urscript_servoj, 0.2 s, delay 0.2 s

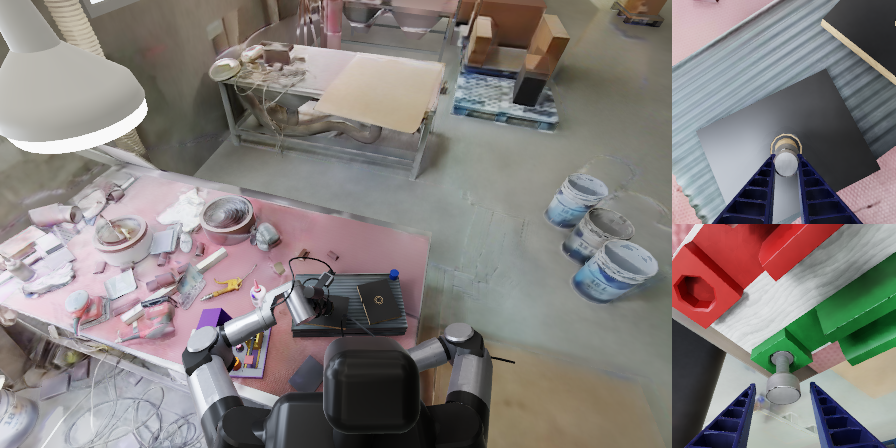R joints -67 -42 90 -129 -72 87 -17, 91 -143 52, -26 -17 -95, 53 -85 1, 45. L joints -61 47 -50 -104 52 71 58, 474 54 166, 45 -31 -84, -56 -83 0, 19. Camera -73 43 1234, 66 -3 -75, -2 -100 2
servoj([-1.1651, -0.7251, 1.5675, -2.2432, -1.2595, 1.5219, -0.2961]) # right
rq_move(143) # right
servoj([-1.0722, 0.8122, -0.8690, -1.8110, 0.9149, 1.2459, 1.0137]) # left
rq_move(207) # left

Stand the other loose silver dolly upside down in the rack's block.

servoj([-1.1909, -0.7363, 1.5373, -2.2811, -1.3018, 1.5439, -0.2749]) # right
rq_move(142) # right
servoj([-1.0644, 0.8951, -0.8261, -1.9483, 0.9566, 1.3017, 0.9696]) # left
rq_move(243) # left
